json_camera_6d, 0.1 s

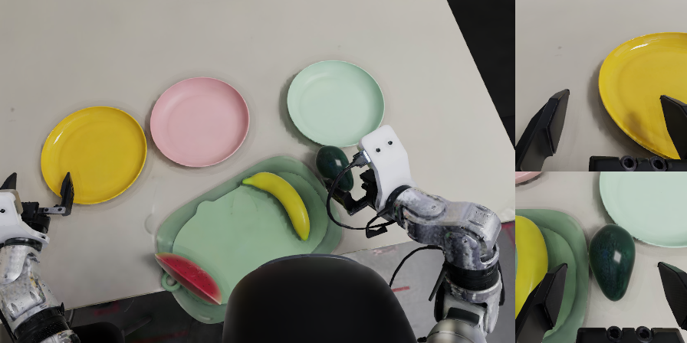R 153 -1 587, -39 -39 84, 86 -49 17, 82. L -381 13 612, -10 -83 55, 98 -1 18, 83. Camera 636, 0 -30 -95
{"right": {"position": [0.153, -0.001, 0.587], "rotation": [-0.346, -0.781, -0.521, 0.855, -0.490, 0.167], "gripper": 0.082}, "left": {"position": [-0.381, 0.013, 0.612], "rotation": [0.144, -0.555, -0.819, 0.984, -0.007, 0.177], "gripper": 0.083}}

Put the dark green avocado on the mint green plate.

{"right": {"position": [0.145, -0.008, 0.617], "rotation": [-0.312, -0.796, -0.518, 0.885, -0.442, 0.146], "gripper": 0.078}, "left": {"position": [-0.381, 0.013, 0.611], "rotation": [0.143, -0.555, -0.820, 0.984, -0.007, 0.177], "gripper": 0.083}}
